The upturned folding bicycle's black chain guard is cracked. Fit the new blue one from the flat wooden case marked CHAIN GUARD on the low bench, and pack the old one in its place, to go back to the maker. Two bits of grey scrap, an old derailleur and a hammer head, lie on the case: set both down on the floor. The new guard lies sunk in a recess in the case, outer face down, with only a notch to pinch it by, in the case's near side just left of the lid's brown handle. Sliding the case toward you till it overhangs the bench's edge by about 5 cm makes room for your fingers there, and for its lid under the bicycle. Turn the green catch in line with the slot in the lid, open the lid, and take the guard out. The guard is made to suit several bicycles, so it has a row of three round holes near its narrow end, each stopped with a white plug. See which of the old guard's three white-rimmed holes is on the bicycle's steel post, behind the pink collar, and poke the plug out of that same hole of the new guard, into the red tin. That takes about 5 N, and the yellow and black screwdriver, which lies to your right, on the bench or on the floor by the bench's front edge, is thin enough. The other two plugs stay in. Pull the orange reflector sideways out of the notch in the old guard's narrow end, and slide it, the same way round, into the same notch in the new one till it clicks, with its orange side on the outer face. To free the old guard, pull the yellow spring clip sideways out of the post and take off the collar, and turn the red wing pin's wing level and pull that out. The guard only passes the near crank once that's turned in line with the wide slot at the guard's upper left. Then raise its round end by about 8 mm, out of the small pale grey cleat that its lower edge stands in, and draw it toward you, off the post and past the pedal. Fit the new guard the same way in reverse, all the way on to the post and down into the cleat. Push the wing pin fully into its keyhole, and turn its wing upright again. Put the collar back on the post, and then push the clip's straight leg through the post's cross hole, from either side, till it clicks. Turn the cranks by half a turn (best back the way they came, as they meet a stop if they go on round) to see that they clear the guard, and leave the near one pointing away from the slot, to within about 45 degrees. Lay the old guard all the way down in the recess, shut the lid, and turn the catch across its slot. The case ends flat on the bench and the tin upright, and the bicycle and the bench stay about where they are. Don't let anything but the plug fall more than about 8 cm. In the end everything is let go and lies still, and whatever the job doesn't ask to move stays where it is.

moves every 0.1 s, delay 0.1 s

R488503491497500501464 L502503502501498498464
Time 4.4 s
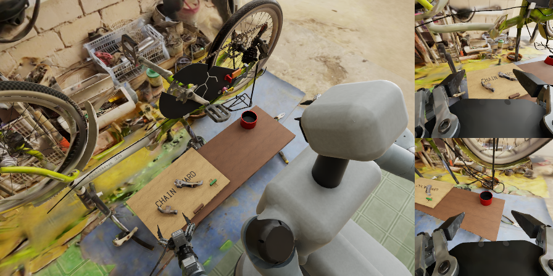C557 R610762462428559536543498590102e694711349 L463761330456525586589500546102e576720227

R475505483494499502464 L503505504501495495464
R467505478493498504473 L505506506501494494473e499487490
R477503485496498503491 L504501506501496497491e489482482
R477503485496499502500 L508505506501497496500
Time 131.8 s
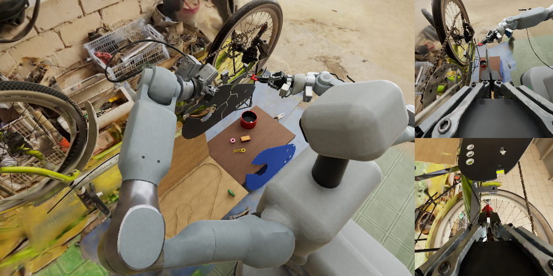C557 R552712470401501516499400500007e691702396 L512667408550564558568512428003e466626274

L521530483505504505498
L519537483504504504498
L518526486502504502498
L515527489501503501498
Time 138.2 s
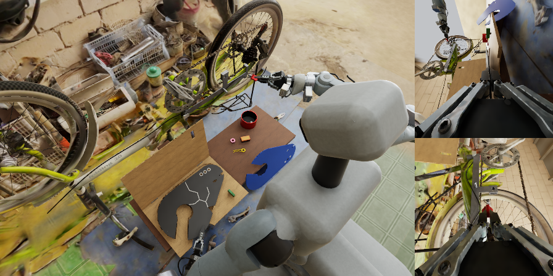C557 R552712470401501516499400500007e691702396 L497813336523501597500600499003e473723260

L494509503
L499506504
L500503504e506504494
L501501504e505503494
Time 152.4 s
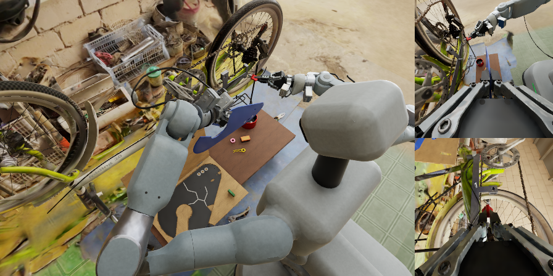C557 R552712470401501516499400500007e691702396 L522682401550564558565517426003e453658276

L478453519494499495498e509456517
L474464528490499491498
L469480534492498492498
L470488533496498495498
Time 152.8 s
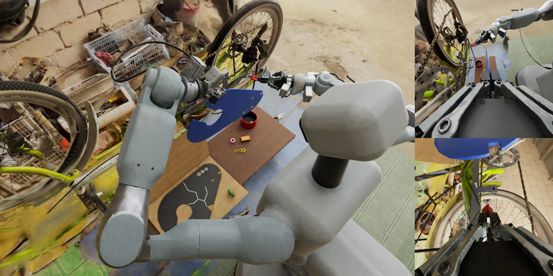C557 R552712470401501516499400500007e691702396 L515667408555565552565505424003e456643283

L475494527497499496498e507481522
L477496526e508480519
L476497524
L479497521
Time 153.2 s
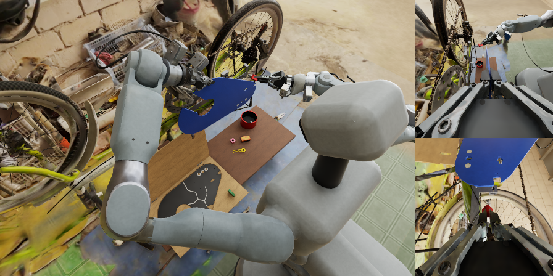C557 R552712470401501516499400500007e691702396 L505666419558565549565499424003e458637293

L486497515
L489497512501499501498e508486508
L491496510e510482507
L491496509500500502498
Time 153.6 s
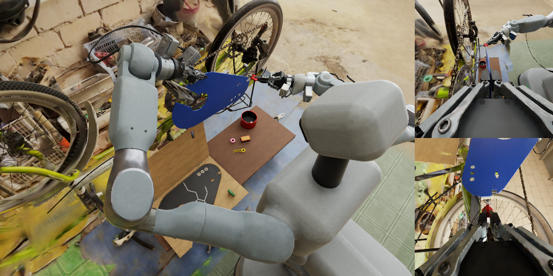C557 R552712470401501516499400500007e691702396 L500666425557565550566500425003e460634298

L492497508
L494496507501500501498
L494497506e507489504
L495497506500500501498e508487505
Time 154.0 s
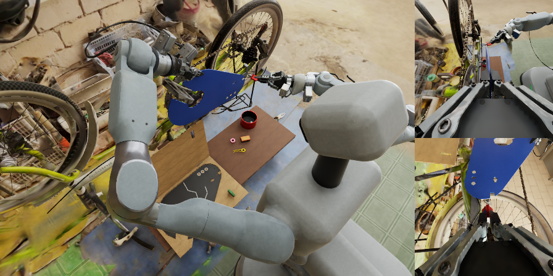C557 R552712470401501516499400500007e691702396 L497665428556566550566501425003e462631301

L494497506
L496495504
L499496502
L500498501e503495500
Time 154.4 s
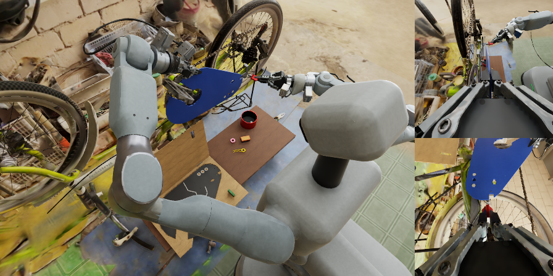C557 R552712470401501516499400500007e691702396 L495665429555567550566501425003e464628303

L501498501e503495499
L500497500
L500495500
L500497500
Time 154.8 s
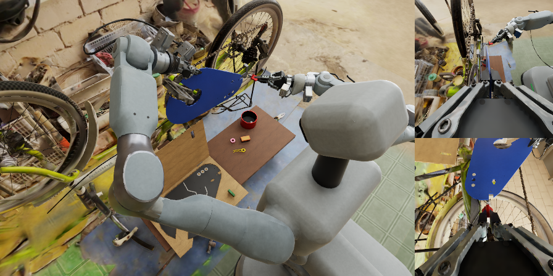C557 R552712470401501516499400500007e691702396 L495665429555567550566501425003e465628303

hold
hold
hold
L498499502500500501498
L497498504
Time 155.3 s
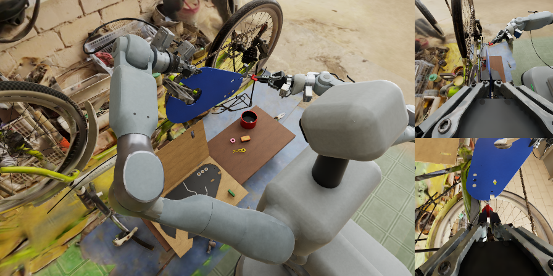C557 R552712470401501516499400500007e691702396 L495665430555567550566502425003e465627303

L495499506
L494500507e506493509
L492502508e507493511
L491501509
